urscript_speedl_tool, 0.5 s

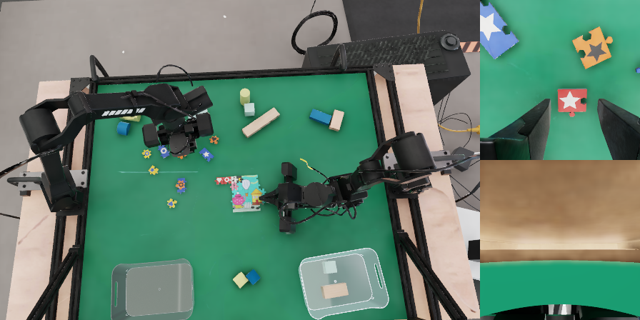R 53 961 182, -90 43 6, -7 0 -100, 0. L -180 950 358, -1 100 1, -98 0 -21, 35. Camera 971, -1 96 29, 100 1 0

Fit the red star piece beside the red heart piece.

speedl(in_tool([0.000, 0.000, 0.000, 0.00, 0.00, 0.00]), a=5) # right
rq_move(255) # right
speedl(in_tool([0.002, -0.002, 0.019, 0.01, 0.01, -0.01]), a=5) # left
rq_move(143) # left
